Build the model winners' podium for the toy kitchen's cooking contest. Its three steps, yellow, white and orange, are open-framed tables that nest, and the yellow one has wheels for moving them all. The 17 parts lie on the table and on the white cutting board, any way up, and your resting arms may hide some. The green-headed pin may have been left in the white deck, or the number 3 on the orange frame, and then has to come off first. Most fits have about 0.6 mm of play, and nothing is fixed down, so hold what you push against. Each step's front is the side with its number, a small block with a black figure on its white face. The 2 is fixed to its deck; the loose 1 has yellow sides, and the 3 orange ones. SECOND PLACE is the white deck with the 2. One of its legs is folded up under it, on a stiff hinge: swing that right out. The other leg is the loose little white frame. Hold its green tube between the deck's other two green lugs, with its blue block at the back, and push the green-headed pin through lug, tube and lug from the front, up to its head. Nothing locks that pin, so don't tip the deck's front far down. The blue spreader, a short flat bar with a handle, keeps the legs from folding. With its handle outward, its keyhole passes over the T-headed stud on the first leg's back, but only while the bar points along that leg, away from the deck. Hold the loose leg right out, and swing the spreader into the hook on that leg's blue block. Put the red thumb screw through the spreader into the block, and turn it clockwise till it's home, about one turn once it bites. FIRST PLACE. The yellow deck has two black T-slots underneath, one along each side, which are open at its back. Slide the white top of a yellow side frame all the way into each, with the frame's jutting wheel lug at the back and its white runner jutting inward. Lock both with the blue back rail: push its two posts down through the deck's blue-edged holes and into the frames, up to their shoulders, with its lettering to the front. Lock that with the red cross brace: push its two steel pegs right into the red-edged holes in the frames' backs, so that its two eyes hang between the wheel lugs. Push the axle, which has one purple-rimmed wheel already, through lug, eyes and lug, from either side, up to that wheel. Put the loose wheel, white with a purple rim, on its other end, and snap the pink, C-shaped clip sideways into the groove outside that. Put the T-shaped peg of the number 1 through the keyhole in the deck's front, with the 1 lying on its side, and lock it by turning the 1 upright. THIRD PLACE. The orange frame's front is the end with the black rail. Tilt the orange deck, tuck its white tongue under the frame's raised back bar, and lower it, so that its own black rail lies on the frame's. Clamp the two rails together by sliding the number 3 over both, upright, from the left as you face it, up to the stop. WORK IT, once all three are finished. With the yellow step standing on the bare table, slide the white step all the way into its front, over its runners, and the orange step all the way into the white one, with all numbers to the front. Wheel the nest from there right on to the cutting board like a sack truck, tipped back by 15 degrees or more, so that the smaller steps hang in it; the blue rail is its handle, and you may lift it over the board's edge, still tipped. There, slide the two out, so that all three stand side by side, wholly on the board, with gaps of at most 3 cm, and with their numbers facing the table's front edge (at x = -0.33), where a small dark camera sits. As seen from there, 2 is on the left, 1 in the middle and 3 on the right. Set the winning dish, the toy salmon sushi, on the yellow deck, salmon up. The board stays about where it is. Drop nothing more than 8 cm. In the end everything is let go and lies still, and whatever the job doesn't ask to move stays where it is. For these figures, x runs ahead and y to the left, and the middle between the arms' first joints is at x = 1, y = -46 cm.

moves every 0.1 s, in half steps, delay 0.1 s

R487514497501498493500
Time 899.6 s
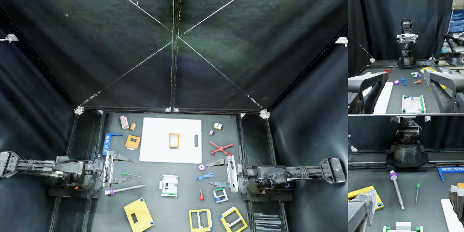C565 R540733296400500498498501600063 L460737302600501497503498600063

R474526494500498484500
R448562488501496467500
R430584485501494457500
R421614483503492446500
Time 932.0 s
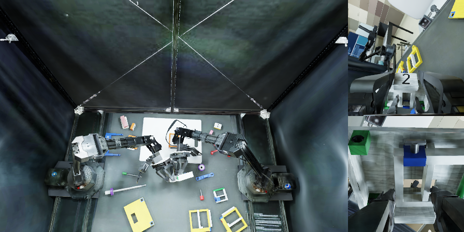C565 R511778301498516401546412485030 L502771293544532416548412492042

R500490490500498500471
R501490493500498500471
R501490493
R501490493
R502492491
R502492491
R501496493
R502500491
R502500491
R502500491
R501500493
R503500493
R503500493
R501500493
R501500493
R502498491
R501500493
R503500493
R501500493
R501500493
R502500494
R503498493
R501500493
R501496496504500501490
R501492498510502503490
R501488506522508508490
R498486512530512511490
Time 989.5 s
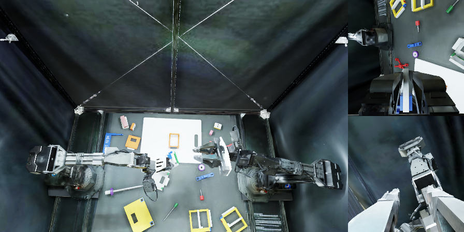C565 R519682305403478503494542590023 L503744306570571499571430501009

R487526497
R487524500
R488524498
R488524498
R488524498
R488524498
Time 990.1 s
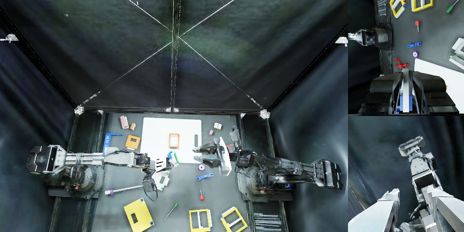C565 R519682305402478503494542591023 L503744306570571499571430501009

R488524498
R488524498
R488524498
R488522498
R488524498
R490522497
R488524498
R488524498
R487526497
R490524497
R491510467527492501500
R494498434556482510500
R499500409571476514500
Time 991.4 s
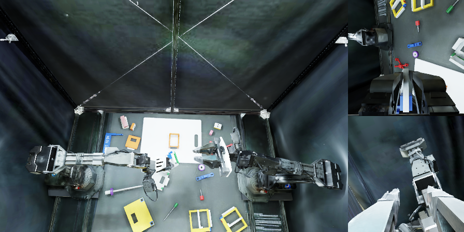C565 R519681303403476499491532594023 L503744306570571499571430501009

R507500400576474518500
R510512395575472519500
R515520396575472519500
R518532396573470518500
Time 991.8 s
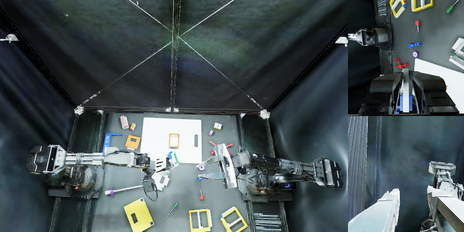C565 R523677286409469473477484596023 L503744306570571499571430501009

R519542397570470518500
R508562411561472511500
R495580427550474502500
R465612461531484484500
